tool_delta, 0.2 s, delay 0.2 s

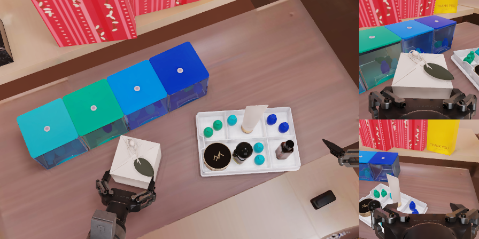R 356 835 303, -45 58 68, 84 0 55, 103. L -113 972 239, 18 54 82, 98 0 -22, 98. Camera 1044, 0 93 36, 100 0 0

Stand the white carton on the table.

L497500503500500500489
